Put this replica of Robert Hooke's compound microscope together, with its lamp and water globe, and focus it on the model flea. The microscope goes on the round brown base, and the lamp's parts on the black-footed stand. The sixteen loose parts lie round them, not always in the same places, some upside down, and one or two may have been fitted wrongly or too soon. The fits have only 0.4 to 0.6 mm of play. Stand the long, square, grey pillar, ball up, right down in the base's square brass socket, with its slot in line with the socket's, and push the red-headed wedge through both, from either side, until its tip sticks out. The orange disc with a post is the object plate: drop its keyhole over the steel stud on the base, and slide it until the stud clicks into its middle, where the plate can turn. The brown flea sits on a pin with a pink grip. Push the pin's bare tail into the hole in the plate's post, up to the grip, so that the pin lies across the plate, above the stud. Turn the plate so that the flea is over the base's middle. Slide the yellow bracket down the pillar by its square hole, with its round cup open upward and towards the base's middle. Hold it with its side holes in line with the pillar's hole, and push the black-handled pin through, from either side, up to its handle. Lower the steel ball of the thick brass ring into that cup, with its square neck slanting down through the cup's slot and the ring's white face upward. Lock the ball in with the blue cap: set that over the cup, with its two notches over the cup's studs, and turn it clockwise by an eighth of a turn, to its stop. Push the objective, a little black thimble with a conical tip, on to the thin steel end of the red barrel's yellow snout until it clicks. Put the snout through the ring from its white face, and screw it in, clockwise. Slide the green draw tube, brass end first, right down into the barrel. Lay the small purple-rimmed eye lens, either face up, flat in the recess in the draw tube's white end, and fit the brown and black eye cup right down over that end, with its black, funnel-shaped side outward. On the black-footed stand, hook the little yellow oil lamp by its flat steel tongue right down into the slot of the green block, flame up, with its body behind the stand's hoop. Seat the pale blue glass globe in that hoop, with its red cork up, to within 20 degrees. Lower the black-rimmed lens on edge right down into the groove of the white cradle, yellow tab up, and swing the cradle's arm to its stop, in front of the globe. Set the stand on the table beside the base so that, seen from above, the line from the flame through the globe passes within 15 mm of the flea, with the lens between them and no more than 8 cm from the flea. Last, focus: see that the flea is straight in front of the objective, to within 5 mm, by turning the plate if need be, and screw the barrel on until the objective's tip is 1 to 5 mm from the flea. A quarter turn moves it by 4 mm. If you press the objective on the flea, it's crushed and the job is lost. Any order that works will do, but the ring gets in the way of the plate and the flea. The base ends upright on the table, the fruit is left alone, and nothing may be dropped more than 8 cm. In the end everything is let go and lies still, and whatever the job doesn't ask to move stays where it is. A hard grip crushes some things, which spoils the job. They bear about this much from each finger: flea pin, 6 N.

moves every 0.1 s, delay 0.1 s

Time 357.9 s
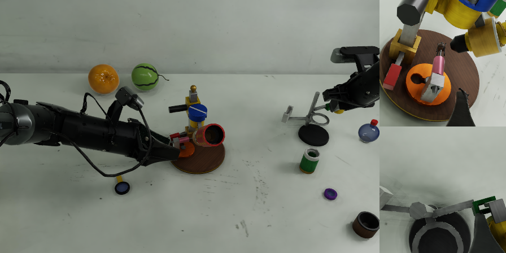C542 R589614393491586551599502514025 L495614358586546521539466414052

R501502502
R501501501
hold
hold
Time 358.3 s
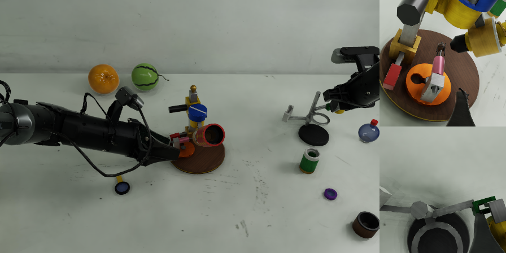C542 R589614393491586551599501514025 L495614358586546521539466414052

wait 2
R501497501500502501490
R502493501500503501490
R502493501500503501490
R501494501
